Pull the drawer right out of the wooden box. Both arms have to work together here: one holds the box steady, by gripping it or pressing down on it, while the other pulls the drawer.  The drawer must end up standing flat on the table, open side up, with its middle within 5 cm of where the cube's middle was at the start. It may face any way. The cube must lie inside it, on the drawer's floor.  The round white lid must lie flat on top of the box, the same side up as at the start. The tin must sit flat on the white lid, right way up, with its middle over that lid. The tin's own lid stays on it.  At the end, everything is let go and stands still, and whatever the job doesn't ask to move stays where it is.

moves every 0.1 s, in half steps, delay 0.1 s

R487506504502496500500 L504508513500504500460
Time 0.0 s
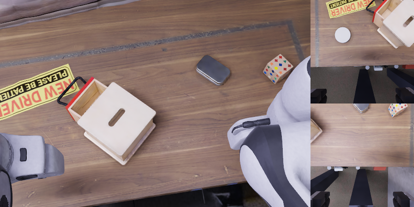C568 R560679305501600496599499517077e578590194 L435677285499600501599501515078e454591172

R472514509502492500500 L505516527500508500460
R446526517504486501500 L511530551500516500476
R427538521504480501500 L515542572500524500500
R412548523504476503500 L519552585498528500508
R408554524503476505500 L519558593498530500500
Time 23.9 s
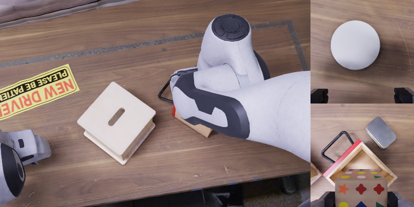C568 R534714348500600500598500518054e562592258 L409741303500600499593501536076e437597245

R499504504 L487524504
R499504504 L493522507
R499504504 L496520509
R499504504 L496520509
R497504504 L497518508
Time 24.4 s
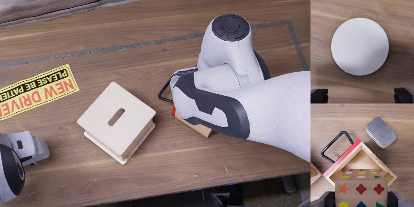C568 R534714348500600500598500518054e562592258 L408744304500600499593501537076e436599249

R497504504 L497514506
R497504504 L497508504
R499504504 L498504502
R499504504
R499504504
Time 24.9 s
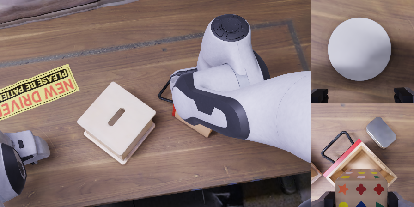C568 R534714348500600500598500518054e562592258 L408746305500600499593501537076e435600250

R499504504
R499504504
R499504504
R499504504
R499504504
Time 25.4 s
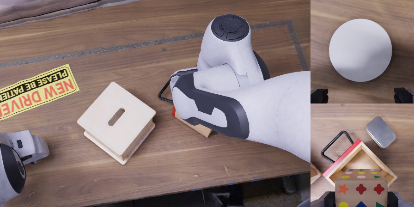C568 R534715348500600500598500518054e562592259 L408746305500600500592500538076e435600250

R499502506
R499500506
R499498506
R499498506
R497498506
R497498504
hold
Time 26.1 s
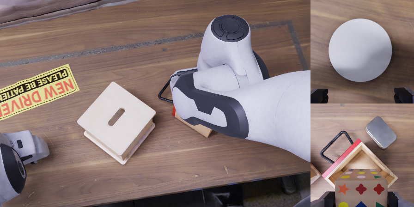C568 R534715348500600500598500518054e561592259 L408746305500600500592500538076e435601251

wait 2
R500512502498500500508 L500510498
R499526504 L500522500
R499550506 L497530508
R499570508 L493534517
R497586508 L486530530
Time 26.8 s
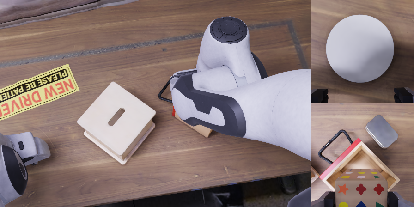C568 R534721349500600500598500518055e560595263 L408749305500600500592500538076e434602253

R496592509 L482524543
R496588509 L481516547
R496582511 L481512545
R496566509 L485508540
R494552509 L485506536
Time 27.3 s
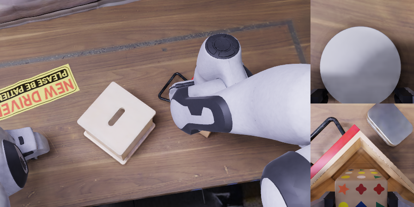C568 R534735349501600499598499518055e557600272 L405751310499600502592500538076e433605256

R495536507 L488504532
R495524507 L488504530494500497500
R495516505 L490504523494500497500
R495514503 L491504517494500497500
R495510503 L494502511494500497495
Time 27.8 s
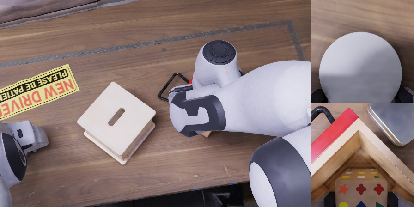C568 R534741350501600499598499518055e556604276 L404751315499600502593500538076e432607258

R496506501 L495502507494500497495
R496502501502500502514 L495502505494500497495
R496500501502500502507 L495502505494500497508
L495502505494500497500
L495502507494500497500
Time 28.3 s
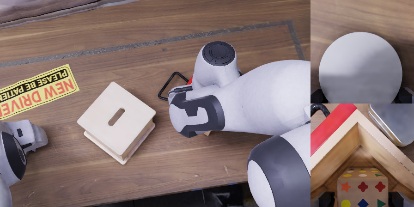C568 R534741350501600500598499518059e555605276 L404751315500600502592500538075e432607258

R496486499 L497486506
R498472498 L497470504
R498446498 L504442501
R499420496 L508416499498504500500
R499404492 L522396500498508502500
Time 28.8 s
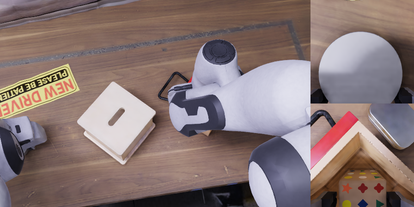C568 R534738352500600501598499518060e556603275 L404748316501600500593499538075e433605255

R500396488496502501500 L537386499498510502500
R499412486496508501500 L556390494498514502500
R497432485496514499500 L571398491498514502500
R490456486496526499500 L579410490500516502500
R486474489494536499500 L581418489499518504500
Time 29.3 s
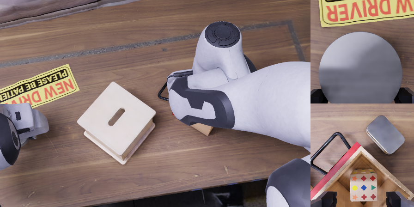C568 R532724353500600502599500511060e558597268 L413730320501600500597498526075e439596245

R481484494494546499495 L585426489499520504500
R479488502496550499495 L589432492497520504500
R478490508496554501495 L593438493498522502500
R475494512496554501496 L596444495500522502500
R475500514494556501495 L596452495500522502500
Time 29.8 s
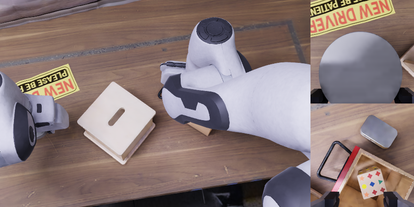C568 R528722354500600502598500480046e556597267 L429721323501600500599499510075e444592238

R475504516494556501500 L596460495500524502500
R473508515494554501500 L596468497499524504500
R475510514496550501500 L590474496499524504500
R482510511496538501500 L568478494499518504500
R488508508496530501500 L556482496499516504500
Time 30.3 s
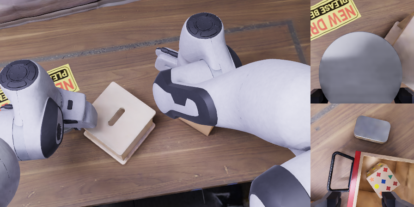C568 R524723356501600502589500454049e553599268 L444717325501600500600499496075e448591236

R493506505494522501500 L545484496499514504500
R495504503494518501500 L541486499500512502500
R495502503494514501500 L539486499500510502500
R496502501496512501500 L533488500500510502500
R496500499496508501500 L527488499500508502500
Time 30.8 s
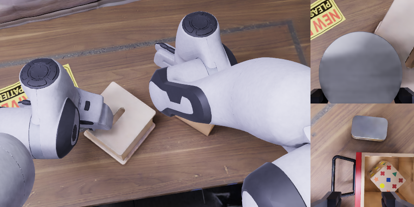C568 R523724358501600502584500446049e552600269 L452717325501600500599499489075e449591235

R498500498496506501500 L524490500499508504500
R498500498496506501500 L522492500499508504500
R498500498496504501500 L522492500497508504500
R498500498496504501500 L520494500498508502500
R498500498496504501500 L516494501498506502500
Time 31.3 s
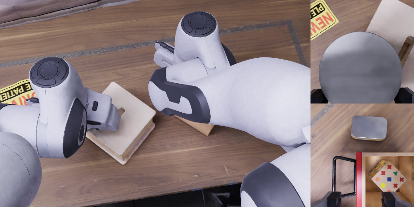C568 R522724358501600502583500445049e552600269 L456716326501600500599499485075e450591235

R500500498496504501500 L510496500
R500500498496504501500 L506496499
R500500498496504501500 L504496499
R500500498496504501500 L504496499
R498500498496504501500 L504496499
L504496501
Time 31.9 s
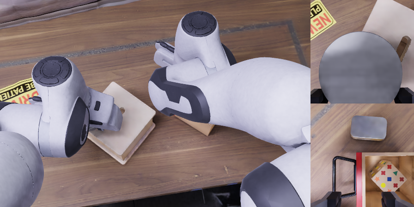C568 R522724357501600501583500444049e552600269 L457716326501600500599499483075e450591235

hold
hold
hold
hold
hold
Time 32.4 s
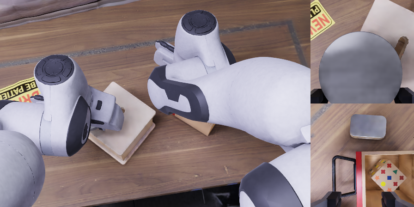C568 R522724357500600500582500443049e551600269 L457716326501600499598499482075e451591235

hold
hold
hold
hold
hold
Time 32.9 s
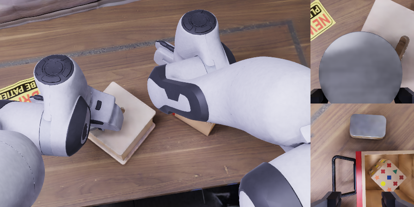C568 R522724357500600500582500443049e551601270 L457716326501600499598499482075e451591235

hold
R502512500500498500500
R502524502
R501540504500496500500
R501552508
R500552510502494502500
R500548510504494503500
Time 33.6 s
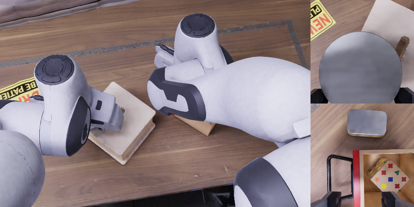C568 R523729357501600498582498443049e550603272 L457716326500600499598499483075e451591235

R498536510504496503500
R499526508
R497518508
R497514508503496505500
R497510508503496505500
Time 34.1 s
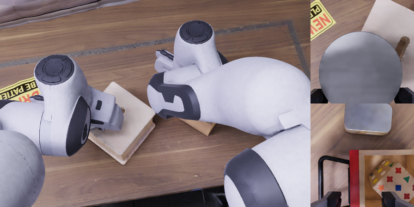C568 R523735357502600498583497444049e548606275 L457716326500600499599499483075e451591235

R497506506503496505500
R497504506504496503495
R497502506504498503495
R497502506504498503492
R497502506504498503492
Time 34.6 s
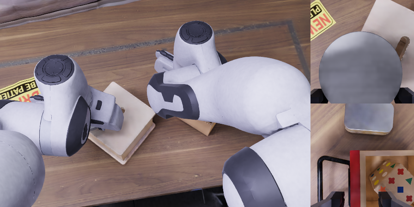C568 R523735357502600498583498444040e548606275 L457716326500600499598499483075e451591235

R497502504504498503492
R497502504504498503492
R498502502504498503492
R498502502504498503492
R498502502502498502492
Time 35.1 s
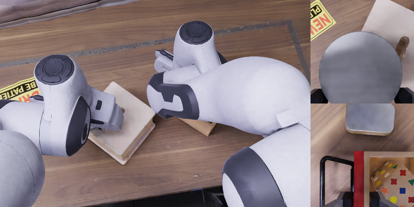C568 R523735358501600499583498444021e548606276 L457716326500600499598499483075e451590235

R498502500502498502492
R500502500502498502494
R500502500502498502495
R500502500502498502495
R500502500502498502506
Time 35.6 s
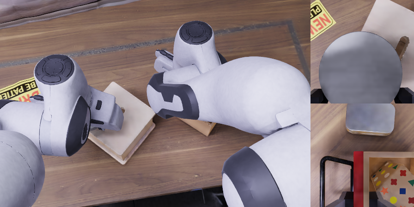C568 R523735358501600499583498444015e548606276 L457716326500600499598499483075e451590235

hold
L512498500
L526496505
R502486498 L547492509
R502470498 L567488514
R514446503 L580494519
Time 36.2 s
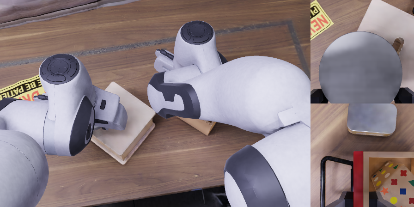C568 R522735358500600499583499444015e549606276 L461715326500600499598500483075e452591235

R527422509 L583502521
R550410517 L572526519
R571408523 L555548520
R586420528 L533560518
R594434530 L517564519
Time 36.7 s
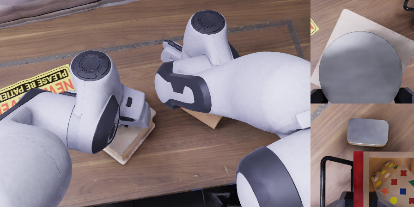C568 R530727363499600501583501444015e553603274 L474716327500600498598500482075e455592237

R594448532 L509554520
R590456533 L507546520
R587462534 L507536520
R587466536 L507532518
R586470538 L505526517506498499514
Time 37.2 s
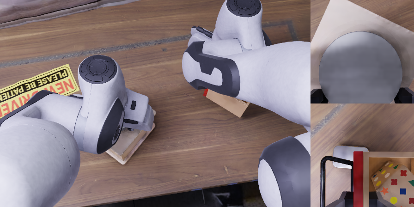C568 R548723369500600501583501445015e559602275 L474722327499600497598500482075e455594242

R586474540 L505522517
R585482544 L505520515
R585488546 L505518515
R583496548 L506518511
R583502548 L504520509
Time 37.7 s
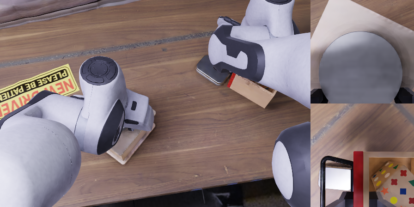C568 R565722376500600501583500445015e564604278 L474723328499600498599501483076e456594243

R581512547 L505522507
R579518547 L503524505
R577526547 L504524503
R575530546 L502524500
R556534539 L502524498
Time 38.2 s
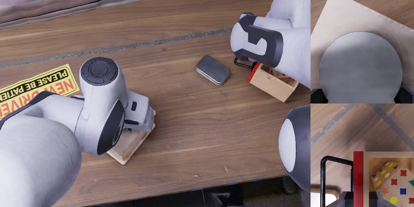C568 R580728382500600501583500445015e569610285 L474723328499600498599501483076e456595243

R539534534 L503524496
R516526525 L501522494
R502516521 L501522494
R497506518 L501522494
R500500500 L500500500500500500500
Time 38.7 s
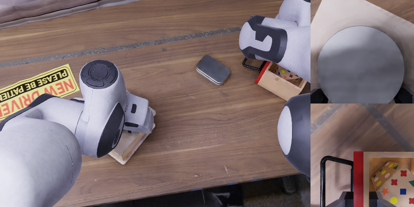C568 R585736384500600499583499445015e571616290 L474725326499600497599501483076e456595243

L500500500
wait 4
R500500500500500500522 L499500496
R500500500500500500522 L499500492
R498500498498500500515 L498500489
L497500485
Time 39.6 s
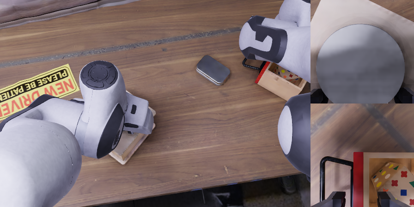C568 R586736385500600500583499445038e571616290 L474724326499600497599501483076e456594243

R498480498 L497492481
R498464500 L496482479
R496442499498496500500 L495462475502500498500
R492422499498494500500 L493446472507502497500
R479426494498480500540 L476438467511508496500
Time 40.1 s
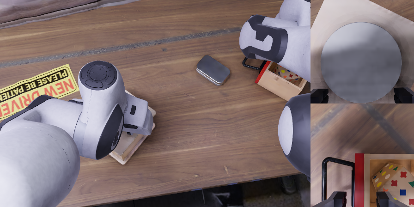C568 R585733386500600501584500445036e571615289 L474721325499600498599501483076e455593239

R467438490496468499540 L459438460513514494500
R454456485494456499527 L438450452516522493500
R449470480492450497505 L424462449518528491500
R447476478492446497500 L418470448522532490500
R449476476494444497500 L416476448524532490500
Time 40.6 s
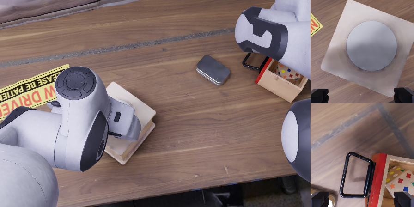C568 R578727387499600502595502468076e570612286 L464712319502600505596500472076e452588227

R449474476494444497500 L416476450526532491500
R452472475494444497500 L416476450526532491500
R454472475495444495500 L415474452526534491500
R456474474495442495500 L415474452526534491500
R458478472495442495500 L417472452526532491500
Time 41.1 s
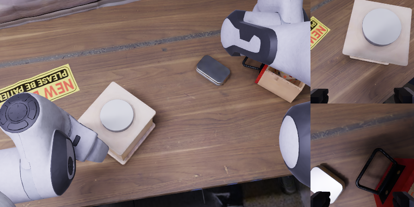C568 R566726386499600502600501506076e569611285 L448707311512598516588497452076e448585214

R459480470495444495500 L419472453526532491500
R459484470495444495500 L425472454526532491500
R458486472495444495500 L429474454525532488500
R460490474497444495500 L442478461520528489500
R462494475497444495500 L455482467516524491500
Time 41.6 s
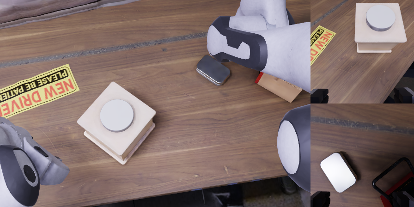C568 R557726384499600501593501538076e568610285 L434704305521595524579498439076e444584205

R462504477497444495500 L478486478511516494500
R462512477499444496500 L492492486509510496500
R461530481499444496500 L501496492507506497500
R464546483499446496500 L503500494506504499500
R476542489499460496500 L501500496
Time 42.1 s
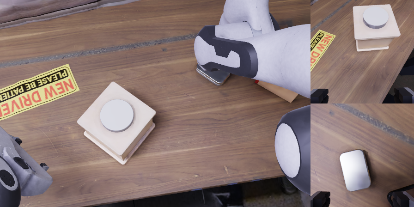C568 R548730381499600500574501567076e567611286 L432702303524594526575499434076e442584200

R486544497498472498500 L499500496
R495540505498480498500 L497500495
R498536510499484496500 L497500495
R497530514499488496500 L497500495
R497524516501490496500 L497500495
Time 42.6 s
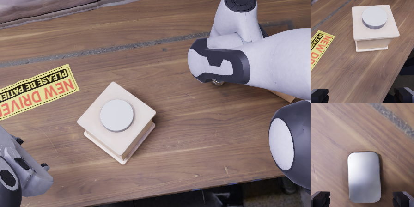C568 R545739380499600500564501577076e566615289 L432702302525593526575499433076e442584200

R497514516501492496500 L496500497
R499512516501494496500 L496500499
R501510516
R503512517
R503516519 L497500504
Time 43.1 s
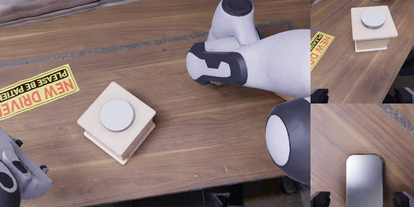C568 R544741380498600500563501578076e566617291 L432702302525593527574499433076e442584199

R503514517
R503510517
R503504515
R504500513
R504498511
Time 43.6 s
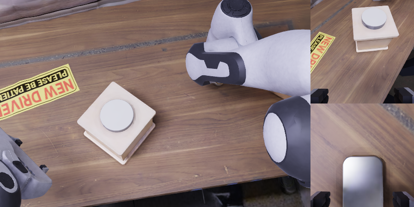C568 R544744381498600500563501578076e566619292 L431702302525593528574500433076e442584199

R504498511
R504498511
R504498511
R504498509
R504498509
R503498507
R503498507
R503498505
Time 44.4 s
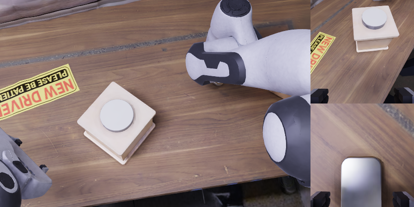C568 R544743382499600501562500579076e566620292 L431702302525593528575500433076e442584199

R503498505
R504498503
hold
hold
hold
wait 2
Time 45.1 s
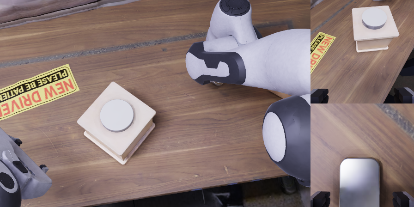C568 R544743383500600501561500579076e566620292 L431702302525593528575500433076e442584199

hold
hold
hold
hold
R498508500
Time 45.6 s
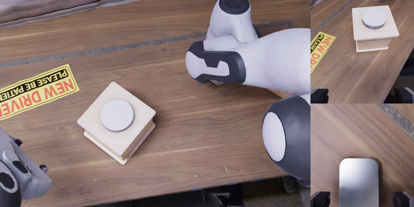C568 R544743383500600500562500579076e566620293 L431702302525593528575500433076e442584199

R496516501
R495522503
R495528503
R495530503
R495530503
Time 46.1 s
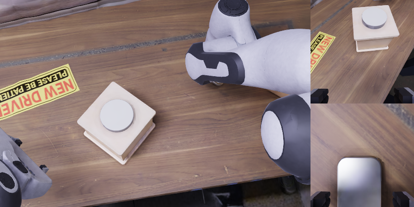C568 R544747382500600498562501579076e566622294 L431702302525593528575500433076e442584199

R497526506
R497524508
R497520508
R495518507
R495512507
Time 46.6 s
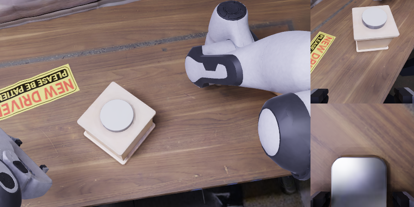C568 R544751382500600498562501579076e566625295 L431702302525593528575500433076e442584199

R495508507
R495504507504500501495
R495502505504500501495
R495500505504500501493
R495500503504500501493
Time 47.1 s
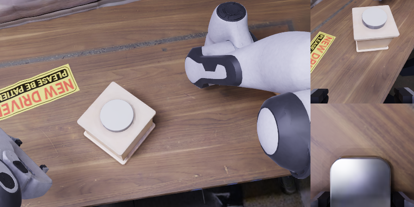C568 R544752382500600498562501578067e566626296 L431702302525593528575500434076e442584199

R495500503504500501493
R495500503504500501493
R495500503504500501495
R495500503504500501495
R495486503504500501506
